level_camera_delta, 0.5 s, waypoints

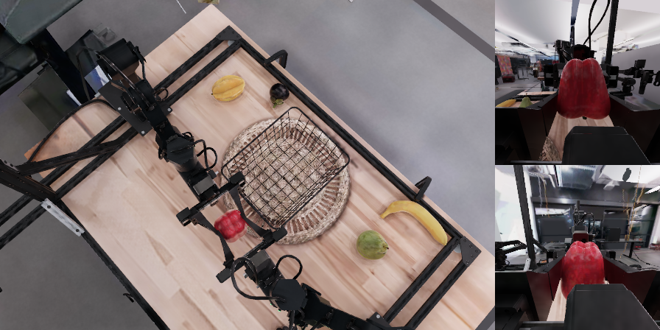R -40 931 141, -59 -11 80, 81 -1 59, 55. L -45 958 150, 59 -10 -80, -81 0 -59, 64. Camera 1179, -1 96 29, 100 1 0

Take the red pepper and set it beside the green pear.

R500500500500500500459 L500500500500500499515
